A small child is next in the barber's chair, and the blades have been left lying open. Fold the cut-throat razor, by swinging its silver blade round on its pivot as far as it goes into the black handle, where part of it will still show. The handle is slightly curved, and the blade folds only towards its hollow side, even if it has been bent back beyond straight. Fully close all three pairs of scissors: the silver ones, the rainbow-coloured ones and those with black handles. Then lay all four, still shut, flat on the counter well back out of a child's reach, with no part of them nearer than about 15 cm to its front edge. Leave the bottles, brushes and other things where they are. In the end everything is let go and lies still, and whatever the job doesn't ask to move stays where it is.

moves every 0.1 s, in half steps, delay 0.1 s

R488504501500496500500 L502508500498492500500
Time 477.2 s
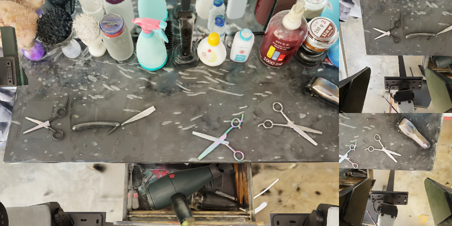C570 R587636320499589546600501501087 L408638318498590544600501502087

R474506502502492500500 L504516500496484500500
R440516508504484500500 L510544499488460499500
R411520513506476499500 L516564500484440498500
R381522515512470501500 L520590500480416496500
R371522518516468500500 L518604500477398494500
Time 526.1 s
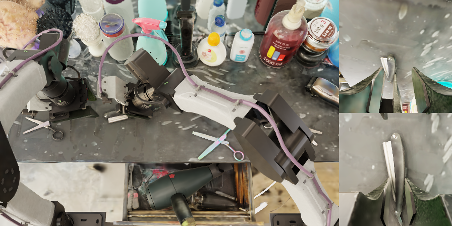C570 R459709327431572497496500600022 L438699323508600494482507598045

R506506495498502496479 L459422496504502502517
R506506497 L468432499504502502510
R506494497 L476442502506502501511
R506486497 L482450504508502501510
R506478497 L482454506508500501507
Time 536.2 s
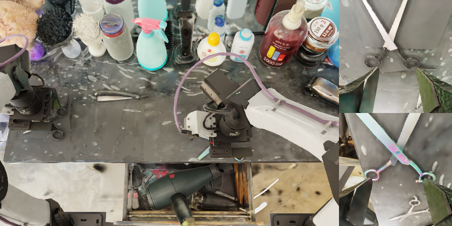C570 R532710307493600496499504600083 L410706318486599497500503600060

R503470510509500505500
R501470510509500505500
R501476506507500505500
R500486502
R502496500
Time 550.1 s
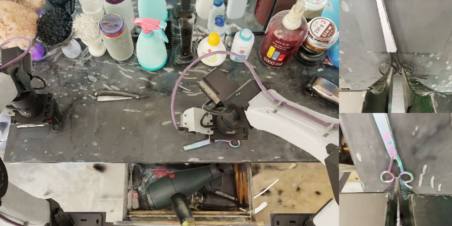C570 R529709310488599501500499600000 L410708317486599495504506600014

R502478496 L500476504
R500478500 L501476508508500499490
R500478500 L501476510508500499490
R498478502 L501478510508500499490
R498482502 L501480512508500499490
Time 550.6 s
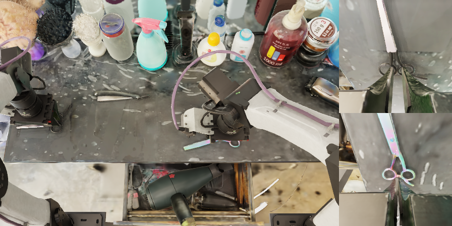C570 R530708309490599499500501600000 L410707316486599494504507600014

R496484502 L501486508506500499490
R498490502 L502494504
R498494502
hold
hold
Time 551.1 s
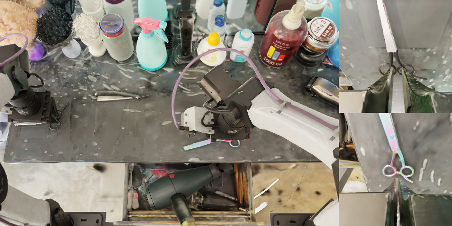C570 R530706309489599501500499600000 L410705317485599496504504600014

hold
R492502499500496500540 L506492503502504498490
R486504497502494498540 L511484507504506500490
R474504497502488498535 L512480523516510500490
R461508492500482498507 L516478537526514501490
R461514492500482496505 L518484567538516500490
R467524491497482494500 L519494593546518502490
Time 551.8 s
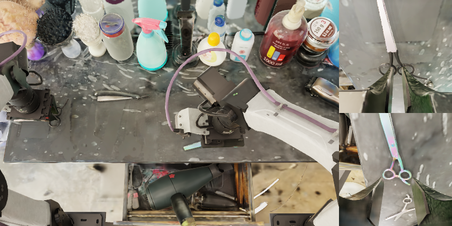C570 R525704309486599503495497600045 L411701319485599503508498600014

R481534490495486492500 L516514605544518500490
R487538491495490492500 L515524611538518500490
R494538497495492494500 L511536593528514499490
R496540498497494494500 L511548573520510500490
R496540500498496496500 L508540558516506500490
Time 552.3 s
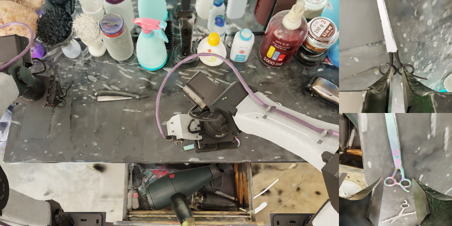C570 R521705308488599501489498599046 L412703332486596523517480596014

R496542500 L506534546514504501490
R496544500 L505532532510504499490
R500546498497496494500 L506532524506504499490
R502546496497496494500 L508530517506504499490
R503544494497496494500 L505530514
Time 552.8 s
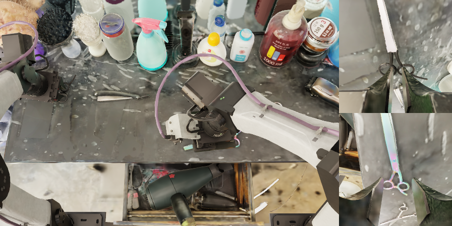C570 R520707309487599501488497599046 L412705337485595528518475595014

R503542494497496494500 L507530513
R505542491495496494500 L507530509
R507540489495496492500 L507526509
R507540489495498492500 L503514510
R507540489495498492500 L501502510
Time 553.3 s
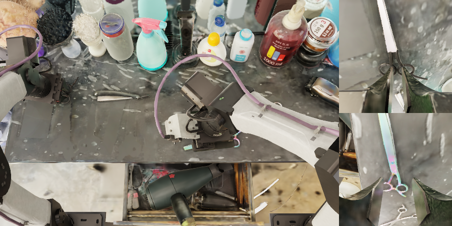C570 R520708309487599502488497599046 L413709337486595528519475595014

R507534491495498494500 L499498508
R504518498
R500504502
R502504502 L502502496
R502504500 L502502496
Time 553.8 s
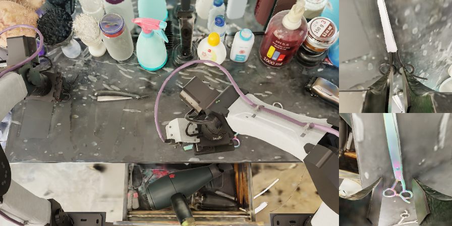C570 R521712307489599499487499599046 L413709339486594530519472594014

R502504500 L500502496
R502504500
R502504500
R502504500500500500491
R502502500500500500491
R502502500500500498485
R506502497500500498490
R506502497498500498487
R508502497498500498492
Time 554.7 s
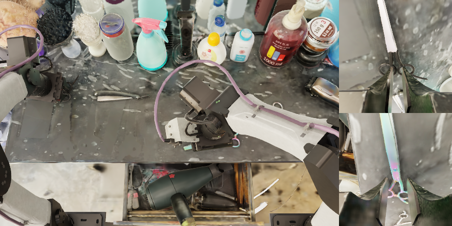C570 R520712308489599500487498599028 L413709339486594530519473594014

R506502495498500498474
R506502495498500498478
R506502495498502498486
R508502495498502498486
R508502495498502498486
R506480495
R506458495
R506458495
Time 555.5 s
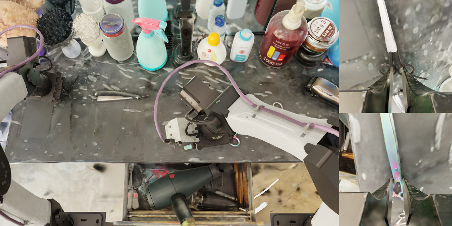C570 R520712308489599500486498599015 L413709339486594530519473594014

R504460498
R495460507
R491462511505502506490
R489462513505502506490
R489462513507502505490
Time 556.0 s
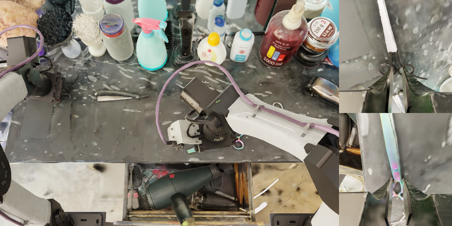C570 R522711306492600497486502599015 L413709339486594530520473594014

R489466511507500507490
R493474507505500506490
R496486504
R498496502
hold
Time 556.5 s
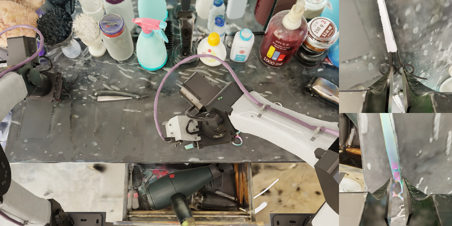C570 R521707308489599500486499599015 L413709339486594530520473594014

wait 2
R488496501500504500490 L500498500500500500514
R476490502500508500490 L500498500500500500510
R457484530508516501490 L500496500500500500508
R445486554514522501490 L500496502
R450500581522526498490 L500464504504500500500
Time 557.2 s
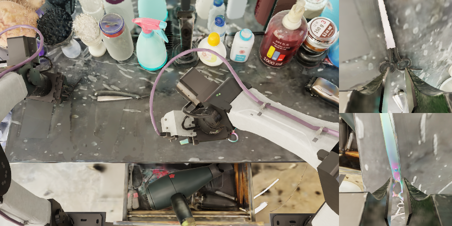C570 R516702311486599503489495599015 L413709339486594530520473594023

R463516600525526494490 L499432506508500499500
R475528615529526491490 L494380480503496506510
R476528629531524493490 L490326463499494514510
R479534637526524496490 L481322431488492519536
R481538636520524496490 L474354396472488523530
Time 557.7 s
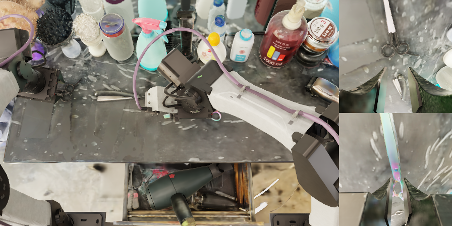C570 R507701327486598517500483599015 L413694336485595529520474595038

R488548604514520495490 L473410384454488523540
R495556569509514493490 L473440388446486521525
R503552534505508493490 L476450418456488520516
R500544526506508495490 L480462442464488520500
R500534526508506495490 L484478459475490514500
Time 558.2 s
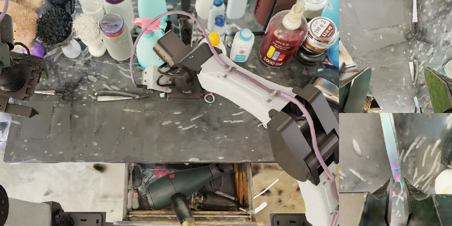C570 R505706340488597521506479598015 L410677322475596509517495598085

R500532524508506495490 L487484473485492511500
R502532524508506495490 L488486483493494511500
R502532524508506495490 L489484491497496510500
R502532522508506495490 L490484497499496510500
R502532522506506495490 L490484497501496508500
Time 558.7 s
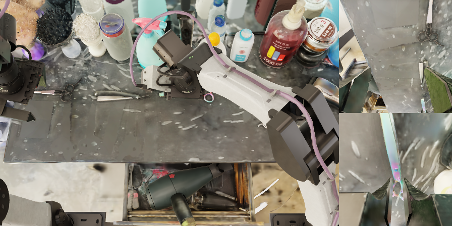C570 R505706341488597522506478597015 L410676318473596500516504599085

R504530518504506496490 L492486499501496508500
R503518512504506498490 L494492499
R503504510 L498494500
R501496506
R502496502
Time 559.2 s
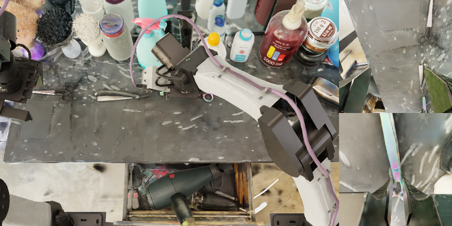C570 R505710344490596525508476597015 L409674318469595499514505599085

R502498498
R502498496
R502498496
R502498496
R502498496
R502498496
R502498496
R502498496
R502498496
R502498496
R502498496
R502498496
R502498496
R502498496
R502498496498500500516
R502496498498500500516
R500494500500500500514
R498494500
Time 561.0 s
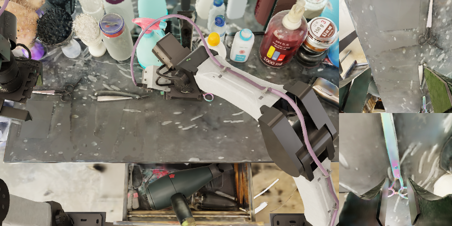C570 R505710344491596525509475597030 L409674318469595499513505599085

R498460502502500504500
R496426504507500505500
R523378492505508508500
R544342480503518512500
R585360462497528512514
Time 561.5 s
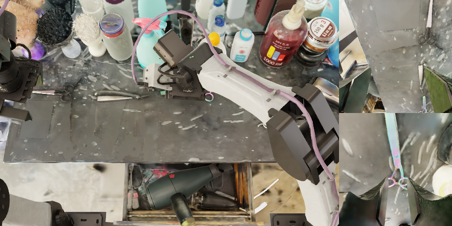C570 R507703342491596525510476596030 L409674318469595499513505599085

R615402445489534511514
R640468428480534504520
R647514420472530501512
R642538426470528501519
R635540437474524504512
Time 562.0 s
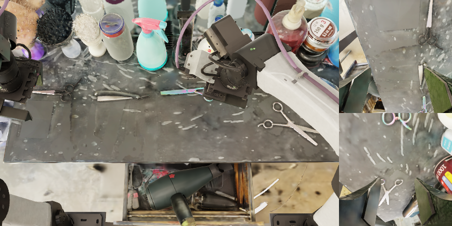C570 R535688332494597523533481592057 L409674318469595499513505599085

R626546454477522508517
R617554465479520510511
R586562480483514512507
R559566490487510511500
R522552504497500512500
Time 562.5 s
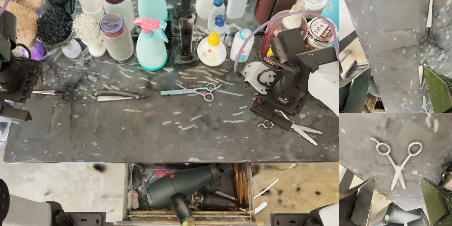C570 R564699321497600506554496584076 L409674318469595499513505599085

R501544512501494510500
R489532513501492508500
R487522513501492508500
R489518511499494506500
R491518507497494506500
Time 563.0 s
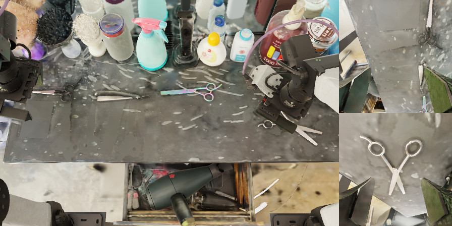C570 R566703321495600508555496583076 L409674318469595499513505599085

R490518505495494507500
R490518503495494507500
R492514503496494504500
R494506505
R496502504
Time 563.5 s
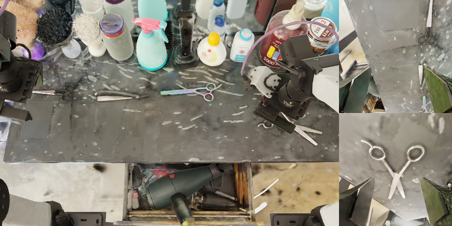C570 R565706322493600506554499584076 L409674318469595499513505599085

hold
hold
hold
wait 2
R502504498500502500495
R503508492502504500494
